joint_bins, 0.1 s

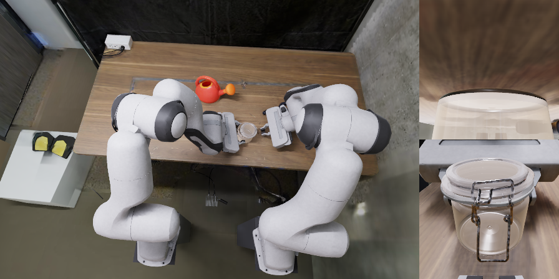R joints -9 34 -1 -124 59 115 -113, 466 -208 34, -13 81 -57, 99 16 -1, 10. L joints -1 40 -26 -125 -112 137 34, 448 -99 38, 15 -90 -42, 99 16 0, 78. Camera -35 25 1100, 38 2 -92, 6 -100 0

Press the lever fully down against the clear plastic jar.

129 127 130 128 128 129 129 38 128 128 128 128 128 128 128 231
